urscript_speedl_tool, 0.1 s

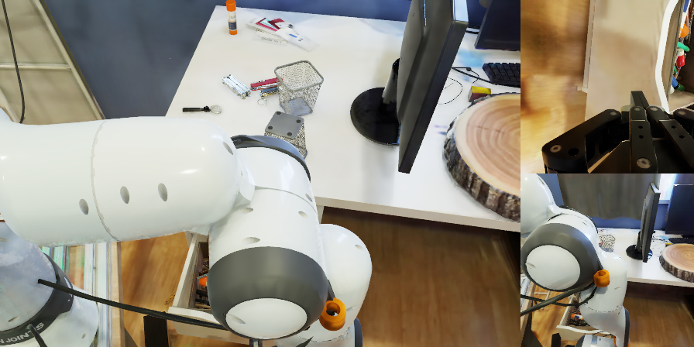R -12 1007 313, -4 71 70, -1 -71 71, 0. Camera 745, 0 77 64, 100 0 0

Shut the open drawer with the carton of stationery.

speedl(in_tool([-0.015, 0.053, 0.083, 0.00, 0.00, 0.00]), a=5)
rq_move(255)
